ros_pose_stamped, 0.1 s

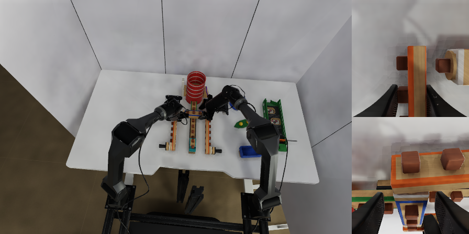R 419 -49 48, 0 50 -86, -100 1 0, 54. L 384 91 35, 27 0 -96, 0 -100 0, 27. Camera -149 49 993, 49 3 -87, 7 -100 1
right_pose: {position: {x: 0.4189, y: -0.0486, z: 0.0481}, orientation: {x: -0.678, y: 0.687, z: 0.185, w: 0.184}}
right_gripper: {position: 0.0541}
left_pose: {position: {x: 0.3841, y: 0.0905, z: 0.0347}, orientation: {x: 0.991, y: -0.001, z: 0.136, w: 0.001}}
left_gripper: {position: 0.0268}

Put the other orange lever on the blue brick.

right_pose: {position: {x: 0.4180, y: -0.0447, z: 0.0410}, orientation: {x: -0.681, y: 0.684, z: 0.188, w: 0.181}}
right_gripper: {position: 0.0149}
left_gripper: {position: 0.0000}
